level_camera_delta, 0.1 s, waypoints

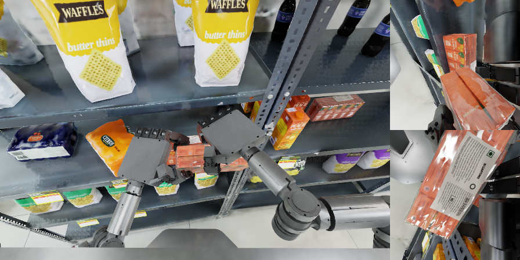R 70 514 332, 7 100 2, -25 3 -97, 38, tips -102 -19 159, -130 -96 134, -98 -106 134, -51 -80 44, -35 -101 42. L -38 520 319, 51 83 23, -36 -3 93, 44, tips -103 30 155, -127 109 142, -98 120 140, -47 83 41, -29 104 41. Base. Head 0 50. Camera 706, 1 76 65, 100 -1 0

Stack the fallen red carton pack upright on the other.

R487502510500500500482t500500500i500500501m500500499r500500500l500500499 L487500508501505501481t499498501i501499499m501498499r500500499l500500499 B500500500 E499500
